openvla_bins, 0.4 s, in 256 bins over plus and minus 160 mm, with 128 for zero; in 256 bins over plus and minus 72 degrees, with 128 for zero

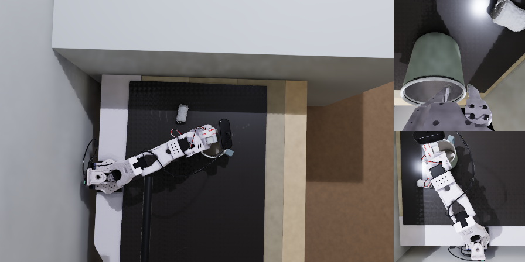R 42 4 1304, 48 -17 86, -25 -97 -6, 25. Camera 1394, 0 -5 -100

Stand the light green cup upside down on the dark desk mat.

125 119 130 128 127 124 0
